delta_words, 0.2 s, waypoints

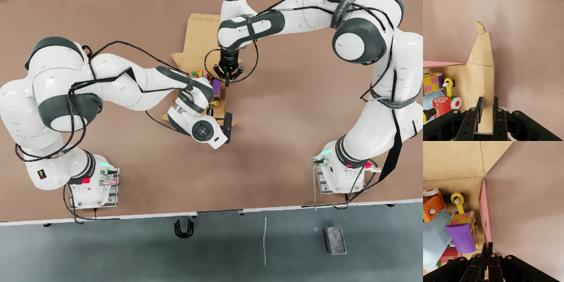R 55 1053 606, -4 90 -44, 99 -3 -15, 4. L -23 1102 437, 5 90 43, -11 43 -89, 19. Camera 1139, -1 95 31, 100 1 0

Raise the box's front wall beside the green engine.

R left 1 near 3 ccw 1 close 4 L left 5 up 7 away 4 tipnear 1 ccw 1 close 1
